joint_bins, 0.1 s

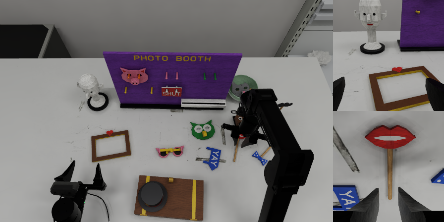R joints 3 124 108 -92 -7 20, 341 -272 43, -28 11 -95, -30 -95 -3, 22. L joints -1 1 0 -3 1 0, 241 299 99, 99 -4 -11, -4 -100 2, 88. Camera 5 0 908, 49 1 -87, 1 -100 -1

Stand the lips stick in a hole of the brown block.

128 127 124 131 128 128 63 128 128 128 128 128 128 255
